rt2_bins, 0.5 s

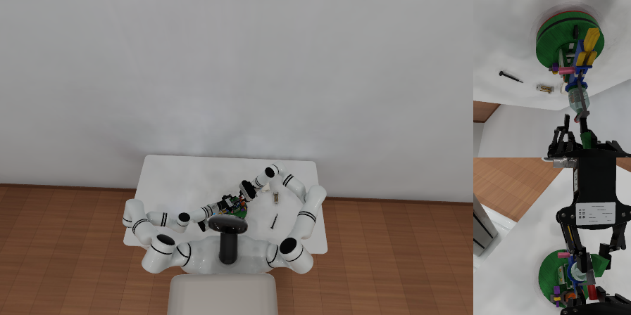R 344 -61 191, -7 41 -91, 83 54 18, 25. L 317 -25 225, 51 -71 -49, 83 55 6, 24. Camera -149 -22 1473, 50 0 -86, 1 -100 1

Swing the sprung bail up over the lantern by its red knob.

0 129 119 147 124 123 130 142 118 143 133 128 128 128 159
